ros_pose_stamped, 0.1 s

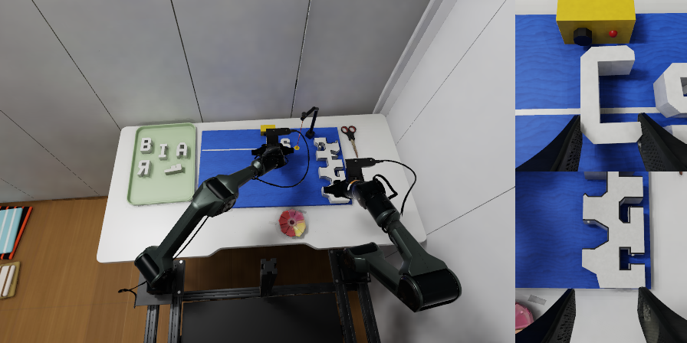R 230 -297 176, 49 0 -87, 0 -100 0, 46. L 480 -84 48, 66 -2 -75, -2 -100 2, 38. Camera -169 14 1057, 47 -3 -88, -6 -100 0
right_pose: {position: {x: 0.2304, y: -0.2974, z: 0.1756}, orientation: {x: -0.967, y: -0.001, z: -0.255, w: 0.000}}
right_gripper: {position: 0.0464}
left_pose: {position: {x: 0.4795, y: -0.0836, z: 0.0479}, orientation: {x: 0.935, y: -0.004, z: 0.356, w: 0.011}}
left_gripper: {position: 0.0376}

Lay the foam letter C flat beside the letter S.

right_pose: {position: {x: 0.2304, y: -0.2975, z: 0.1756}, orientation: {x: -0.967, y: -0.001, z: -0.254, w: 0.000}}
right_gripper: {position: 0.0458}
left_pose: {position: {x: 0.4746, y: -0.0867, z: 0.0360}, orientation: {x: 0.936, y: -0.014, z: 0.352, w: 0.010}}
left_gripper: {position: 0.0168}
